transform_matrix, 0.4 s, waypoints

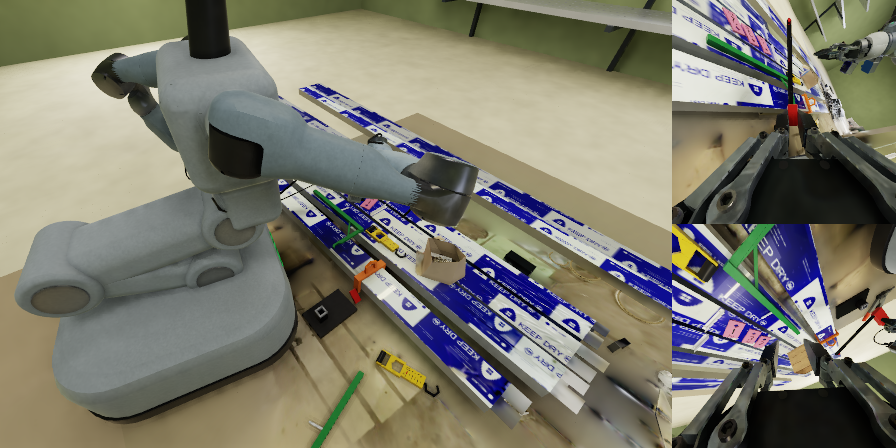R 347 125 262, -6 60 -80, -93 27 27, 37. L 103 287 220, 74 -57 -35, -10 -61 78, 12. Camera -43 -671 973, 29 64 -71, 91 -41 0
right matrix: -0.373 -0.926 -0.062 0.347 -0.756 0.265 0.598 0.125 -0.537 0.270 -0.799 0.262; gripper: 0.037
left matrix: 0.661 -0.103 0.743 0.103 0.546 -0.614 -0.570 0.287 0.515 0.782 -0.350 0.220; gripper: 0.012

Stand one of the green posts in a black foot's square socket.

right matrix: 0.088 -0.989 -0.122 0.376 -0.792 -0.144 0.593 0.123 -0.604 0.044 -0.796 0.160; gripper: 0.038
left matrix: 0.651 -0.021 0.759 0.022 0.395 -0.844 -0.363 0.371 0.648 0.536 -0.541 0.189; gripper: 0.000
